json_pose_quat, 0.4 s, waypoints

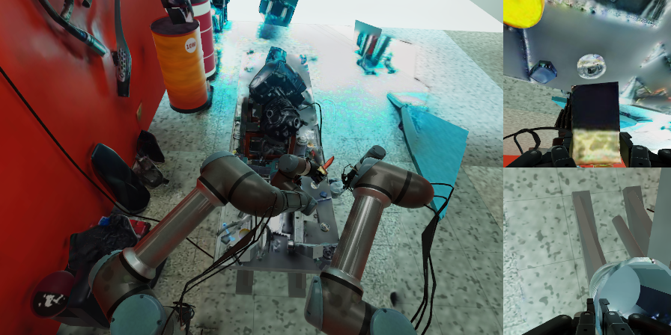R 789 -476 -70, 2 21 -98, 18 96 22, 8. L 732 -289 118, 40 -65 -64, 88 47 8, 53. Camera -108 46 1123, 65 1 -76, 4 -100 2
{"right": {"position": [0.789, -0.476, -0.070], "rotation": [0.002, 0.089, 0.990, 0.108], "gripper": 0.008}, "left": {"position": [0.732, -0.289, 0.118], "rotation": [0.381, 0.479, 0.768, -0.189], "gripper": 0.053}}

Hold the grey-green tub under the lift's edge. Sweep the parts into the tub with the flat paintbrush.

{"right": {"position": [0.788, -0.470, -0.070], "rotation": [0.002, 0.089, 0.990, 0.112], "gripper": 0.000}, "left": {"position": [0.730, -0.284, 0.113], "rotation": [0.380, 0.478, 0.769, -0.190], "gripper": 0.014}}
